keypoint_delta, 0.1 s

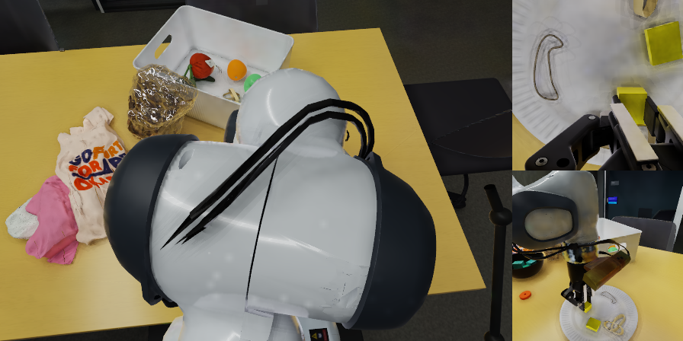R 89 797 406, 0 100 0, -5 0 -100, 26. Camera 820, 0 88 47, 100 0 0

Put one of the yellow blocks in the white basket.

R504499501499500475501500526
